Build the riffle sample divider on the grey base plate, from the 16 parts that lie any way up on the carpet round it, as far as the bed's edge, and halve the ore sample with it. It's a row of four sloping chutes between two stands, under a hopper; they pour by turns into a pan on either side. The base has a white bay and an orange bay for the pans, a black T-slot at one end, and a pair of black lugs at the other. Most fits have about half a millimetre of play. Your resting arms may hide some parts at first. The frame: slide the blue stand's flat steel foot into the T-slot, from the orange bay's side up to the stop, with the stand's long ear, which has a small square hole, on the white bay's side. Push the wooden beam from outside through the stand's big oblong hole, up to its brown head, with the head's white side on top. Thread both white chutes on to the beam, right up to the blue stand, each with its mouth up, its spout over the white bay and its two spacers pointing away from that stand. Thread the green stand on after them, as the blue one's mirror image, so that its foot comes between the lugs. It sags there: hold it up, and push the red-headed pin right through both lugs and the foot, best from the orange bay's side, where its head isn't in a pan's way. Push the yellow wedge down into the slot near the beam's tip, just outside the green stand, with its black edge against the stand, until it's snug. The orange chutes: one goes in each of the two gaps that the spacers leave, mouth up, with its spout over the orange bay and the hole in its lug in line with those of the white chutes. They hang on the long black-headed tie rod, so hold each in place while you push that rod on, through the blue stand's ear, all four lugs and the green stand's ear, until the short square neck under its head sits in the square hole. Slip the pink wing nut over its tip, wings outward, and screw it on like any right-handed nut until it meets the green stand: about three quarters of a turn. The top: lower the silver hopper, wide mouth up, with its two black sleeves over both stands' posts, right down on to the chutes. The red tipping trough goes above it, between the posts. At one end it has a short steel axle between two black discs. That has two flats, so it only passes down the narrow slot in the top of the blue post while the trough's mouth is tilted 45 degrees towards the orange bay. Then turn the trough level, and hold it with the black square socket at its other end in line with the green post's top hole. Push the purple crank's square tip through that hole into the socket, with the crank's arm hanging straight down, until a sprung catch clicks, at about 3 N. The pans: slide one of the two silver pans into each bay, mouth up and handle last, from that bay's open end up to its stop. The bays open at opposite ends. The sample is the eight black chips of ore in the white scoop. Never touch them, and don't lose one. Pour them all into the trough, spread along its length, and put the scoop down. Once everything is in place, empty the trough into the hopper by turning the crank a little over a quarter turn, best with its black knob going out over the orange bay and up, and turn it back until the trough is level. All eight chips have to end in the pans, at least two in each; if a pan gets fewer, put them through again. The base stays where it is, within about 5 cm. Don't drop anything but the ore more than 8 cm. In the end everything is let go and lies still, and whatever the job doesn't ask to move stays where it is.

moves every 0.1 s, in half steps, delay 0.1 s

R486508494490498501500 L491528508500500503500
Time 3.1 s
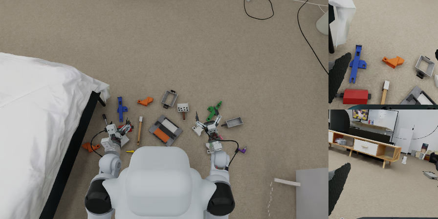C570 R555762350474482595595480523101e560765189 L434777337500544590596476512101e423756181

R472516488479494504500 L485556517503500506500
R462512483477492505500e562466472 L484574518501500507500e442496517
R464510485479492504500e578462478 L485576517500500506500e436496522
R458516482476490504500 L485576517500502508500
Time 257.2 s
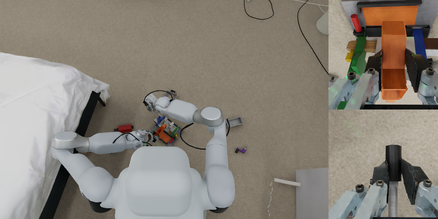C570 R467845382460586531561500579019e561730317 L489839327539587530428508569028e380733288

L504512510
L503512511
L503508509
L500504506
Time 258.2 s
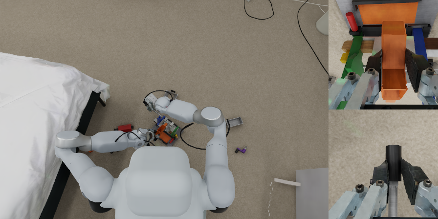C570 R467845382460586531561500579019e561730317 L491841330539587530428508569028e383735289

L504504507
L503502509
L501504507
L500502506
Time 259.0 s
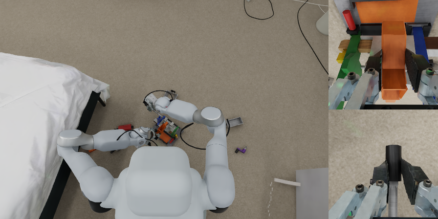C570 R467845382460586531561500579019e561730317 L492843332537588530427507568028e385736291

L503504503506492506490
L504506502506490506490
L506506500504490507490
L503504500503494506490
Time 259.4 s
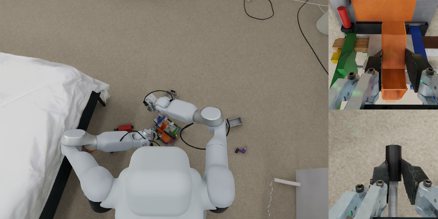C570 R467845382460586531561500579019e561730317 L492844332530588536422501563028e388739292

hold
hold
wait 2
L503508506
L507514510
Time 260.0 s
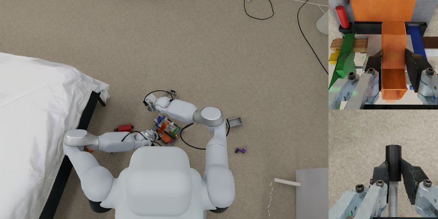C570 R467845382460586531561500579019e561730317 L493844333529588537422500562028e390740293

L508518512499500501490
L508518512
L508518512499500501490
L507518510
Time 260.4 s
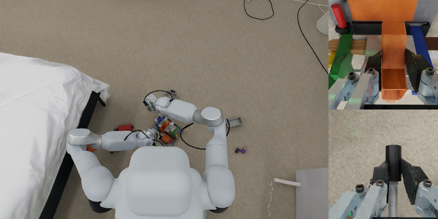C570 R467845382460586531561500579019e561730317 L495848335529589536422500562028e393742294

L505512509
L504510507497500500490
L504510507
L505510509
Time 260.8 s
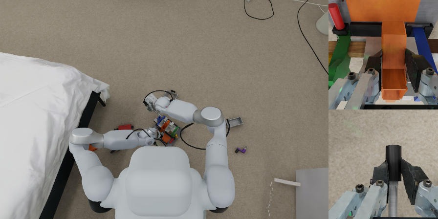C570 R467845382460586531561500579019e561730317 L496850336528589534422501562028e395743295

L505508509
L504508507
L501506504
hold
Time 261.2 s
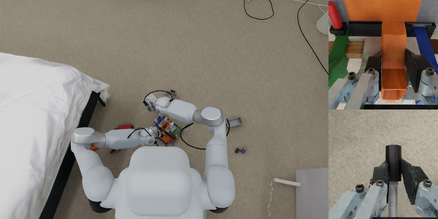C570 R467845382460586531561500579019e561730317 L497852337528589534422501562028e396743296

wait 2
R504502502
R507504504499500499490
R511506500
R516506499
